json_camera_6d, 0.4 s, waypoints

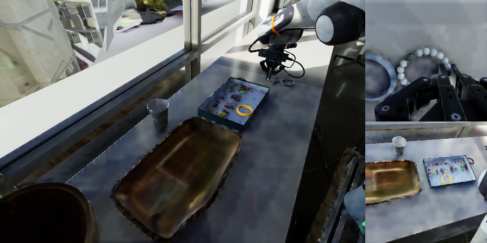R 490 -253 1114, 4 75 66, -79 -38 48, 11. Camera 574, -4 -75 -66
{"arm": {"position": [0.490, -0.253, 1.114], "rotation": [-0.613, 0.539, -0.578, -0.789, -0.380, 0.482], "gripper": 0.011}}

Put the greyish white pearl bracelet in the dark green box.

{"arm": {"position": [0.490, -0.252, 1.113], "rotation": [-0.612, 0.542, -0.576, -0.789, -0.374, 0.487], "gripper": 0.000}}
